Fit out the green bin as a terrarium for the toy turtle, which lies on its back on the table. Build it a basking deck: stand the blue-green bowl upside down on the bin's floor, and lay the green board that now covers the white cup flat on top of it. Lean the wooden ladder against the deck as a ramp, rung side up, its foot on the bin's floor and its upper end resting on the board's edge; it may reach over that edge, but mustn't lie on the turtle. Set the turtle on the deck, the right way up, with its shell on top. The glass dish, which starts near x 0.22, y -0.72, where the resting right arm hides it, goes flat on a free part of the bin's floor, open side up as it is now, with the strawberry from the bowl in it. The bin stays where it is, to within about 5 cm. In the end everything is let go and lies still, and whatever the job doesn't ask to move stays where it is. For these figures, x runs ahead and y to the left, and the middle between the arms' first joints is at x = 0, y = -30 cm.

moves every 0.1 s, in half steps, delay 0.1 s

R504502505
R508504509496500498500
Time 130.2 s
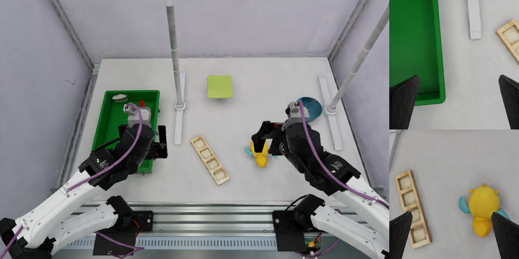C560 R550685351472545585595528516085 L460688349512558581599493490086

R521510521490500495460
R533516535485500492460
R552522553475496487467
R562518568470492487495
R577516587463488485500
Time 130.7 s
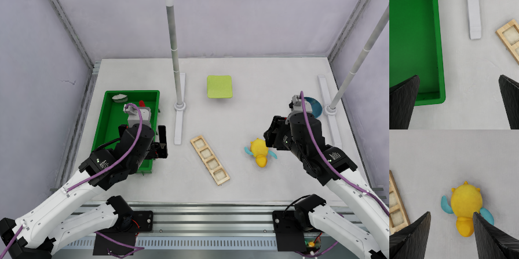C560 R558691357481556580597525506044 L460688349512558581599493490086

R580522597459484483500
R588528603454480482500
R594534604452480481500
R600532601453482480500
R603534601453484480500
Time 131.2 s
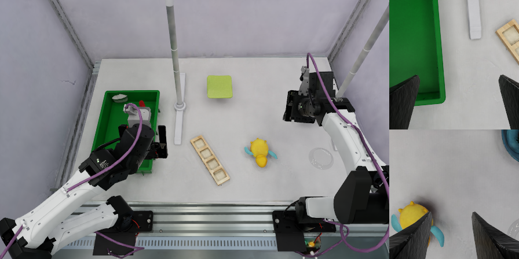C560 R579700379490581558599514497042 L460688349512558581599493490086

R602542589452486481500
R603548574453488483500
R592550550460492485500
R580550531464494486500
R557536511472494490500
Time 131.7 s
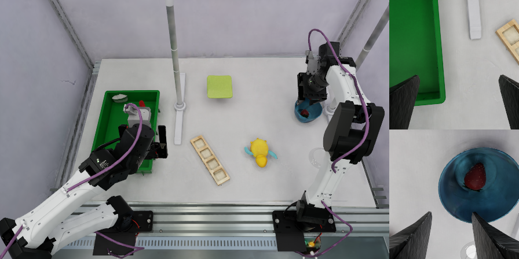C560 R599711400496594534600505499042 L460688349512558581599493490086

R542524505482494492500
R524508494489496494500
R515496492493496495500
R510490496
R507490499
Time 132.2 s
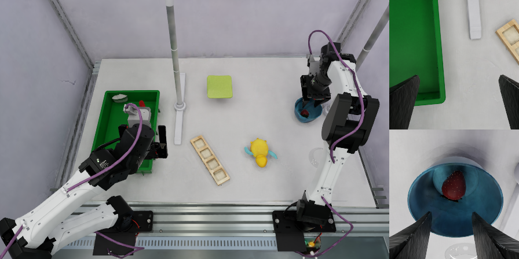C560 R605717402498597525600502500042 L460688349512558581599493490086

R507492499
R507494496
R506494498
R505496496
hold
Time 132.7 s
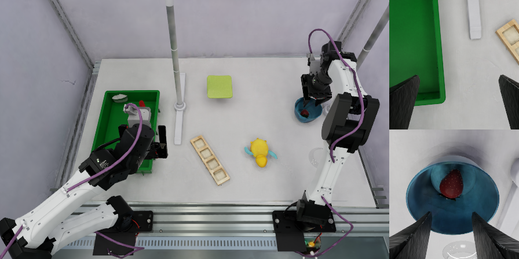C560 R605716402499597524600501501042 L460688349512558581599493490086

hold
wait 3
R500508503500506500500
R498516501498510501500
R498536501496522501500
R497552500494532502500
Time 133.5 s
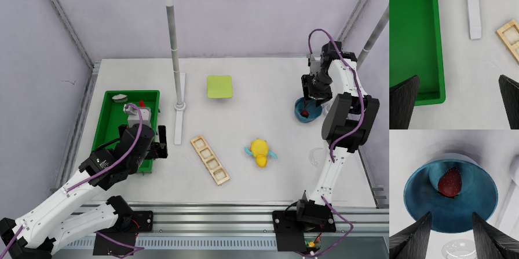C560 R606716401499597523600501500042 L460688349512558581599493490086

R497568500494538502500
R495578497494538502500
R495574497496532501500
R496562501498524501500
R497542503500518500500
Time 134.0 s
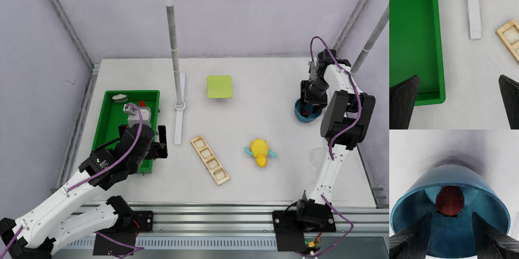C560 R606727401502598518599501484042 L460688349512558581599493490086

R498528504503512500500
R497520500502510499500
R496518495500508500500
R495516494498506501500
R495514494498506501500
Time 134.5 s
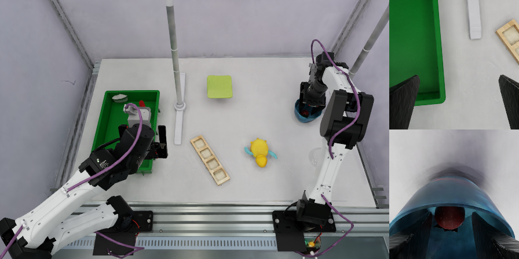C560 R606730402503598519598501479042 L460688349512558581599493490086

R495514494498504501491
R495514494498504501491
R495512494498504501488
R497508497500504500494
R497500497500502500488
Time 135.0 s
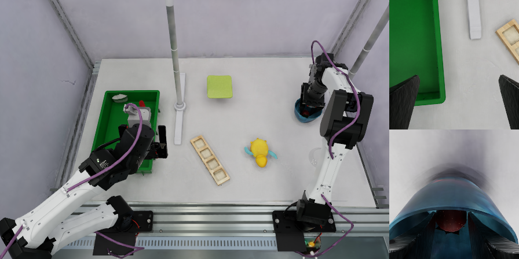C560 R606731401503598519597501477033 L460688349512558581599493490086

R499494496500500500489
R500472497500500500489
R500448497
R500416497
R500384500
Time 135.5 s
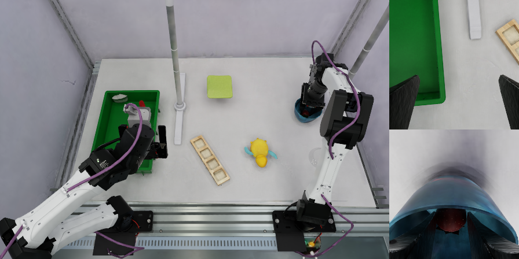C560 R606730401503598517597501476032 L460688349512558581599493490086

R499374496
R494380481503498497490
R489406445500496494490
R486414424503496492490
R493428410511496491490
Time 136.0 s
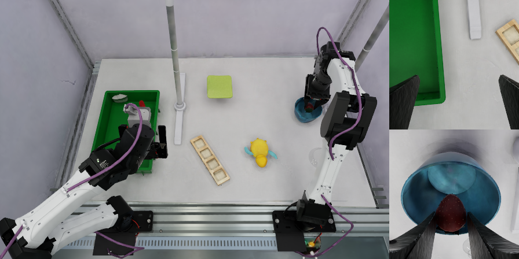C560 R606717399504599517597500476032 L460688349512558581599493490086

R499446408515496490490
R505464427519496488490
R515482436520498490490
R523494442522498491490
R529500437523498493490
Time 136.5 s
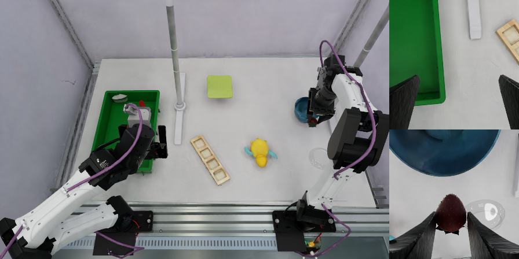C560 R603713379507598518597498475032 L460688349512558581599493490086

R525492456522496491490
R524492460523496493490
R525494465523494496490
R526504453521496497490
R524498460519496497490
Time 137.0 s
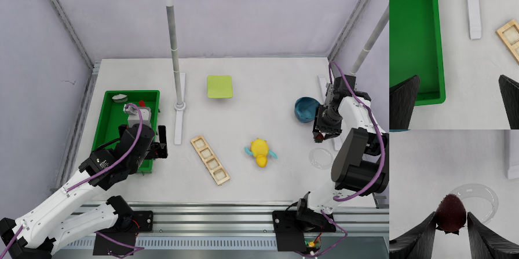C560 R607717366510597524596497472032 L460688349512558581599493490086

R519494476520494498490
R514492488517492498490
R511496491516492500490
R509494492513492499490
R506492495513492499490
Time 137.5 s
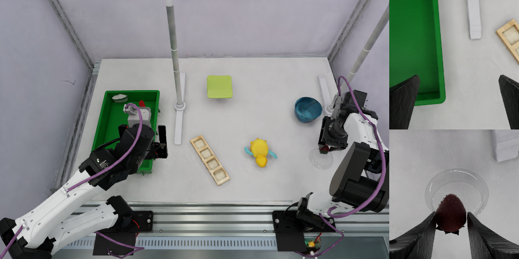C560 R611721356511596528595498468032 L460688349512558581599493490086

R504488499513492499490
R503486503513490499490
R504488502513492499490
R504490502511492501490
R504492499510492499490
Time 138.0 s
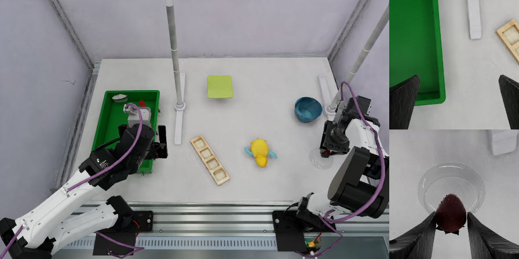C560 R612722354511595529595499468032 L460688349512558581599493490086

R504488505510492499490
R501484510510492499490
R501482513510492499490
R501482513510492499490
R501482513509492498490
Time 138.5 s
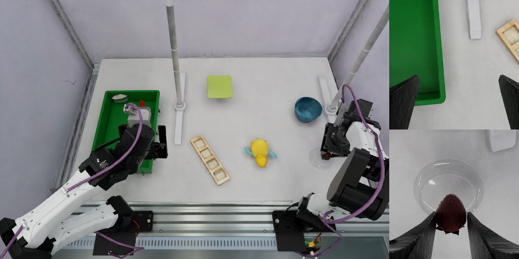C560 R613723352510595530595500468032 L460688349512558581599493490086

R501482513509492498490
R499484511509492498490
R501488510507494499490
R501492507
R501496504
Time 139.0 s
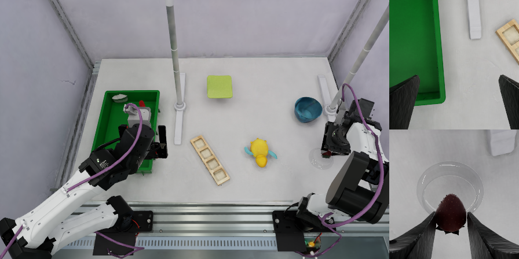C560 R613722353510594534596500471032 L460688349512558581599493490086

hold
hold
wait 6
R501504502
R500510500
R498528501
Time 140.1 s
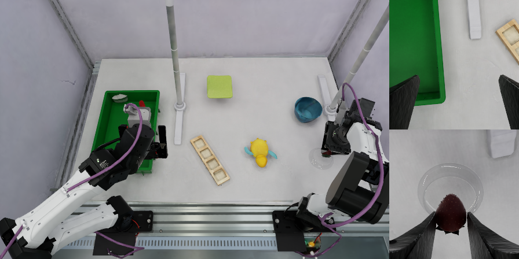C560 R613721353509593534596501472032 L460688349512558581599493490086

R497542500
R495554497
R491562489494498502490
R491550489494500502490
R492538491
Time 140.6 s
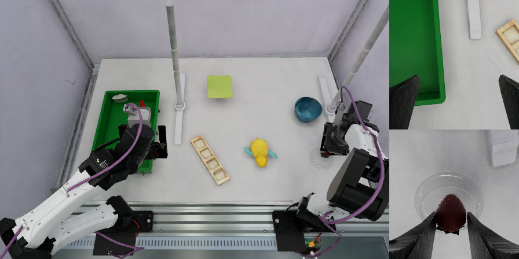C560 R613726355510593536596500472032 L460688349512558581599493490086

R492528491
R492524488
R490524485494500502490
R488524484493500504490
R490520485493500504514
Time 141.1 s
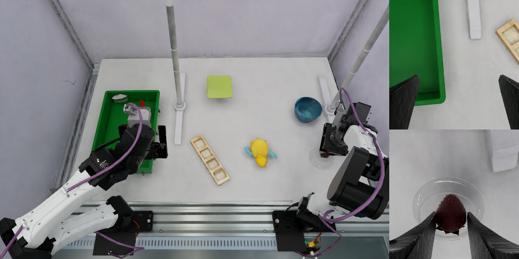C560 R614727355511592537596500472032 L460688349512558581599493490086

R494512490494500502510
R496494495497500500508
R496480498
R496470498
R499462498
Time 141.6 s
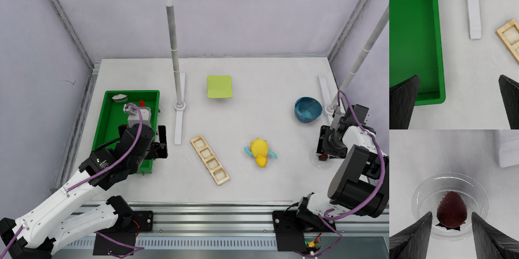C560 R613729353509594534596501472042 L460688349512558581599493490086

R503460503
R504460507
R504466507505500496540
R504472507503502497540
R505474509503500497533
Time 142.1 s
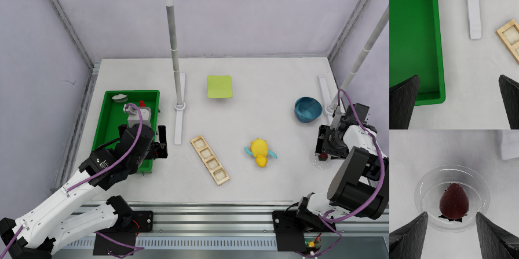C560 R612728352508594532596501472066 L460688349512558581599493490086

R505474509
R506480510505500496500
R505490509505500496500
R504504505
R503512503
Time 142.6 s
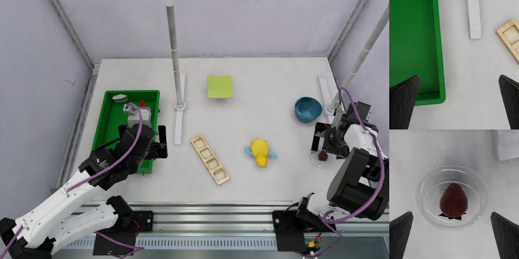C560 R612726353509594533596501472084 L460688349512558581599493490086

R501518504
R500524500
R497532497
R498536494
R499530496
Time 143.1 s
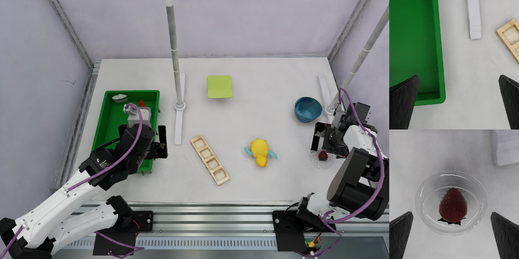C560 R613727354510593535596501472084 L460688349512558581599493490086

R497524497
R497518497
R498518494
R496518493
R496518493
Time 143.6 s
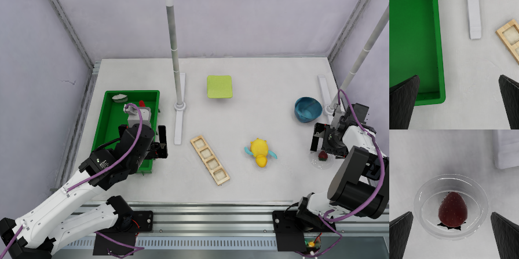C560 R613728354510593536596501472084 L460688349512558581599493490086

R496516493
R499510496
hold
hold
hold
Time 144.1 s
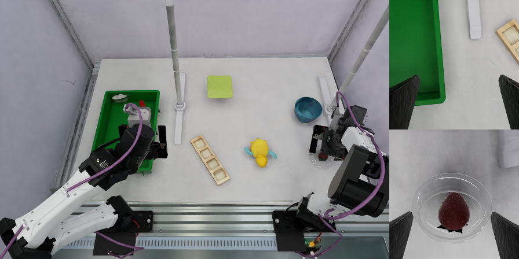C560 R612730354509593534596501472084 L460688349512558581599493490086

hold
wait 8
R499500498500500500491
R499500498500500500491
R499500498500500500487
R500500500500500500494
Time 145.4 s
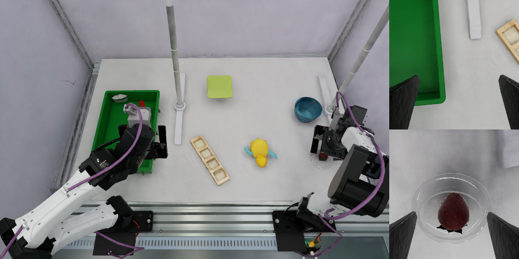C560 R612731353509593534596501472075 L460688349512558581599493490086

R500498500500500500490
R498498501500500500491
R500496500500500500486
R500496500498500501489
R496482501498500501490
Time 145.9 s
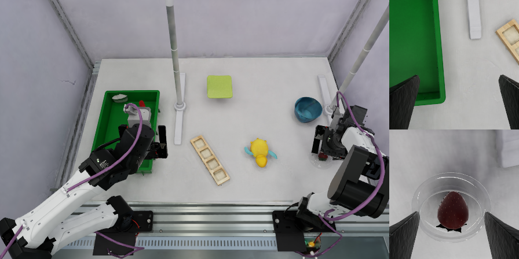C560 R612730354510593535596500472069 L460688349512558581599493490086

R491468502498498501492
R473448508498496501492
R458428516500492500492
R428412534504488499490
R406408538506486498490
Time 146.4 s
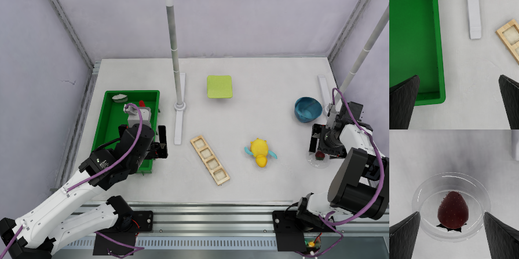C560 R607726354507594532597501476068 L460688349512558581599493490086

R376418540503482500490
R359426539500482500490
R350434542498484501490
R347440544497486500490
R346456543496486498490
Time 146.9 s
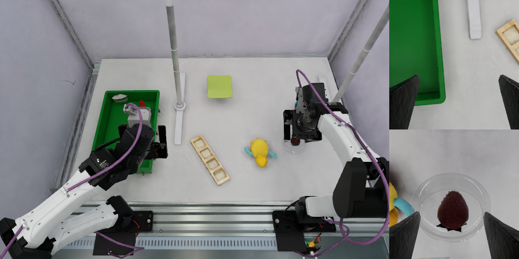C560 R580713363500594535600501496068 L460688349512558581599493490086

R347466541496486498490
R346482540499486498490
R347492541502484499490
R354514540504484499490
R360530538506482500490
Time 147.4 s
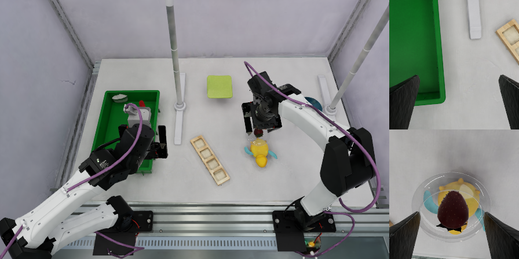C560 R547711369495595531599501514068 L460688349512558581599493490086

R383544537508486501490
R395550542511486504490
R422544542514492507490
R439536543515494508490
R459524539515498508490
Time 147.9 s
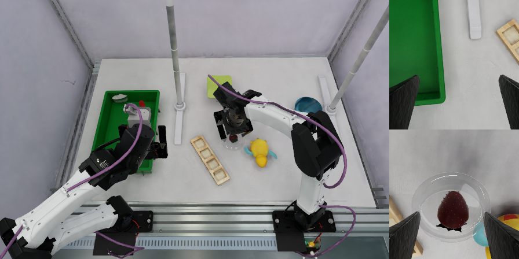C560 R527724371493596527596500526068 L460688349512558581599493490086

R472522532514500507490
R483520523511500504490
R490522516507502502490
R495516512
R495510512
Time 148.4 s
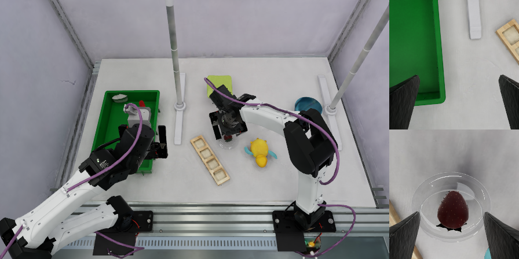C560 R523728374489594531596502527068 L460688349512558581599493490086

R496504511
R498502510
R499502508
R499502508
R500502506
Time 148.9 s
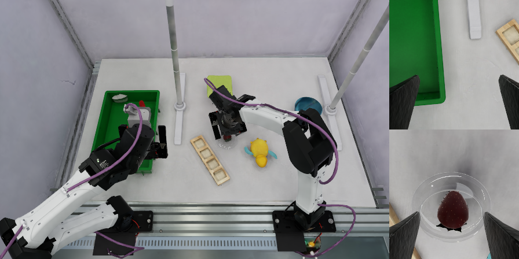C560 R523729375489594532596502527068 L460688349512558581599493490086

R501502504
hold
hold
hold
hold
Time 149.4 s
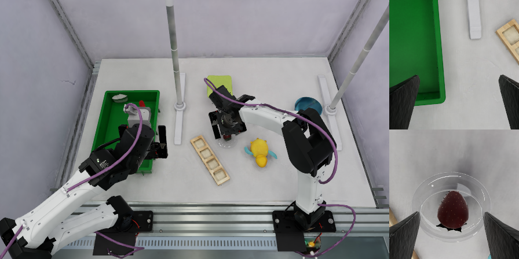C560 R523729375489594533596501526068 L460688349512558581599493490086

hold
L504502502
L508504503497500500500
R500500500500498500514 L525510510493500501500
R500500500500498500514 L537516515490500501500
R500492500500498500513 L558518523489500499500
R500486500 L572512530488500495500
R500464500 L588510537488498492500
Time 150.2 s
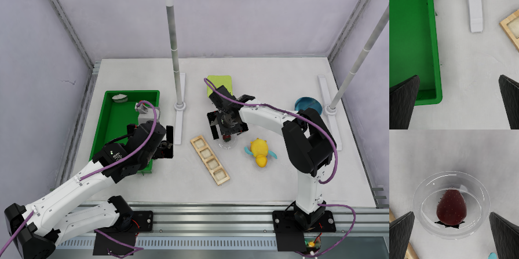C560 R523729375489594534596501526081 L464694351508565575599499489086

R503444500 L598508542485496489500
R515428508502500499500 L609514545484496490500
R526416517506502498500 L613520547481498490500
R563422529508506493500 L615524545479498492500
R595430539509506489500 L613526544478498490500
